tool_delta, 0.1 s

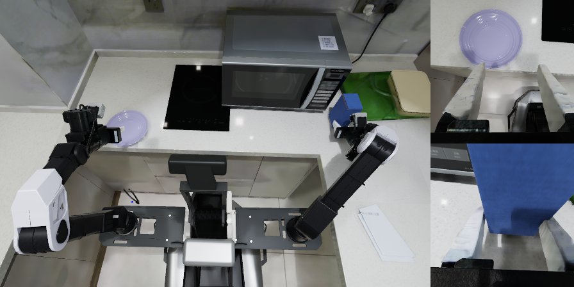R 544 834 572, 1 34 94, 100 -1 0, 61. L -371 665 438, 2 67 74, 100 0 -3, 60. Camera 888, -2 87 49, 100 2 0

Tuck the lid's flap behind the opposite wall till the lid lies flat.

R493501502500500500489 L500500500500500500499
